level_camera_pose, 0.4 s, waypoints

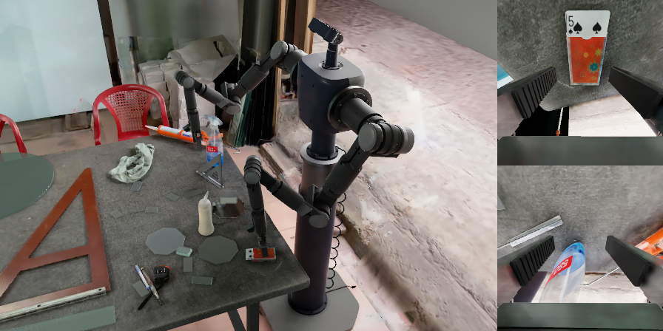R -243 1196 1911, 7 100 0, -33 2 94, 74. L 62 1252 1280, 15 99 -1, -2 1 100, 74. Camera 1302, 0 56 83, 100 0 0
R439799728507600500467502594074 L515813570515599499498501600074

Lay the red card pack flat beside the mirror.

R440799727507600500466502594074 L514821571515599499498501600075
